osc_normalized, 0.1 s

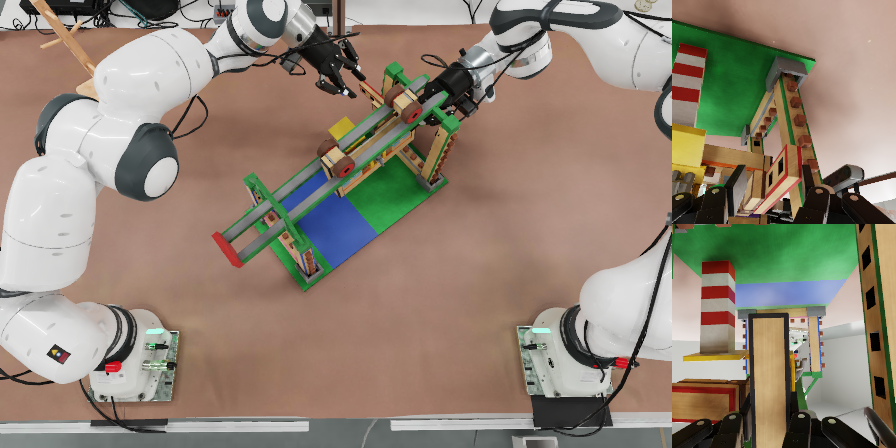R 493 -158 204, -60 76 -25, -79 -61 1, 32. L 595 -32 212, -24 -70 -68, 88 -45 15, 49. Camera -87 15 1036, 35 1 -94, -1 -100 -1

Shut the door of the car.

[0.000, 0.000, 0.000, 0.000, 0.000, 0.000, 0.99, -0.040, 0.045, -0.008, -0.002, -0.004, 0.004, -0.13]
